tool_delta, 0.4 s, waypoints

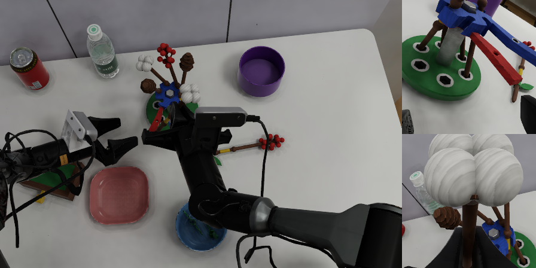R -43 765 339, -29 34 90, 91 38 15, 7. L -175 946 362, 84 32 44, 55 -47 -70, 85. Camera 1018, 0 94 35, 100 0 0

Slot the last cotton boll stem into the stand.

R433522542484500503493 L500500500500500500499
